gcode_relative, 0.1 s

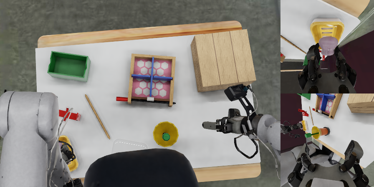R 279 -254 190, 26 63 -73, 22 -77 -60, 120. L 209 271 68, 24 10 -97, -35 94 0, 46. Camera 186 -9 1345, 17 -1 -99, -8 -100 0

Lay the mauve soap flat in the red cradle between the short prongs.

T1 G91 G1 X0.0 Y0.0 Z0.0 A0.0 B0.0 C0.0 S120.6
T2 G91 G1 X8.0 Y-0.5 Z9.9 A0.4 B0.3 C3.7 S31.3
